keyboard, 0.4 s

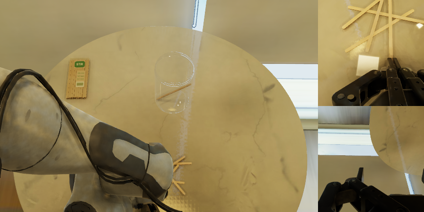R 361 582 343, -1 89 45, -100 -1 -1, 88. L -27 943 283, 30 88 37, 77 1 -63, 4. Camera 958, 0 86 51, 100 0 0

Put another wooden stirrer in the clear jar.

L> d1 r43 w2 k1 q2 j1 x4
